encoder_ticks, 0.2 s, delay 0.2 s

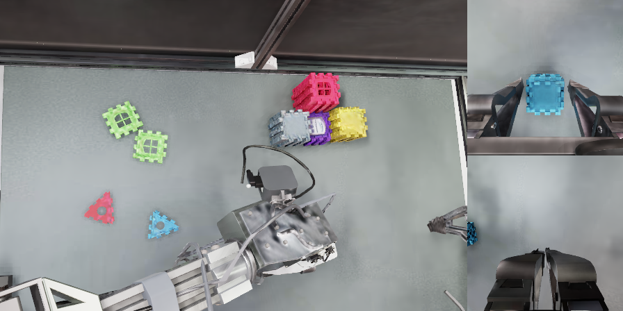R joints -44 -28 58 21 40 32, 133 -256 105, 8 43 -90, 2 -90 -43, 0. L joints 17 30 -5 -14 67 -75, 90 11 63, -24 -1 -97, -5 100 0, 54. Camera 144 192 713, 16 -20 -96, -5 -98 20
1550,1729,2710,2288,2500,2414,0,2236,2393,1994,1893,2808,1200,54

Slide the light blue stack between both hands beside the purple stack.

1550,1729,2710,2288,2500,2414,0,2217,2357,2035,1928,2778,1569,55
